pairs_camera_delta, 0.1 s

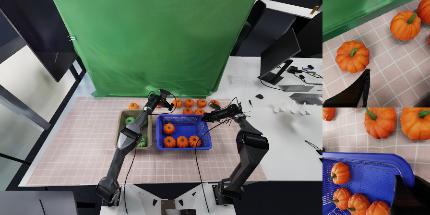R 305 87 912, -54 31 78, 83 33 44, 18. L 32 -20 958, 29 14 95, 87 38 -32, 97. Camera 852, 3 -62 -78

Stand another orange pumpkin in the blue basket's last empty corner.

R: rotation rx=+0.1 ry=+0.0 rz=+0.1 grip=-5 | L: position x=-24 y=-15 z=+22 rotation rx=+2.0 ry=-0.6 rz=-1.6 grip=+1
